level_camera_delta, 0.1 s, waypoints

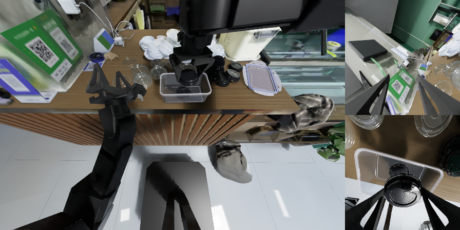R 58 241 306, 0 100 0, 95 0 30, 81. L -188 181 252, -23 -46 85, 38 77 52, 60. Base. Camera 338, -1 87 50, 100 1 0

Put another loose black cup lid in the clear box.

R489532495496499501499 L500500500499499500501 B500500501
